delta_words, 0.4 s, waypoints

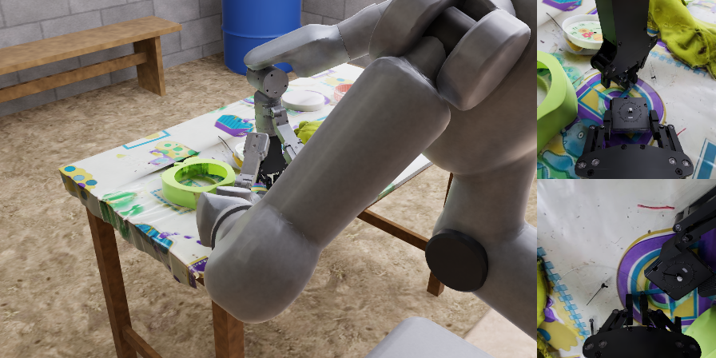R 9 644 1046, 5 100 -1, -89 4 -46, 9. L -8 631 968, 21 45 87, 97 0 -24, 47. Camera 658, 0 52 86, 100 0 0

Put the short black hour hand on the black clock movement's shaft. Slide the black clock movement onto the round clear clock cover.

R left 9 up 6 away 5 tipaway 0 open 1 L right 2 down 4 near 2 tipnear 1 close 44
